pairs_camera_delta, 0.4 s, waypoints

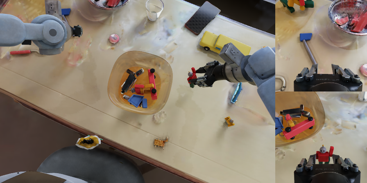R 210 -56 823, -41 3 91, 55 -79 28, 44. L -251 -245 877, -2 -28 96, 100 0 2, 37. Camera 869, 2 -27 -96

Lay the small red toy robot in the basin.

R: position x=-14 y=-9 z=-5 rotation rx=-4.7 ry=+6.4 rz=-32.0 grip=-44 | L: position x=-49 y=-57 z=+27 rotation rx=+2.1 ry=-7.0 rz=-23.6 grip=-2
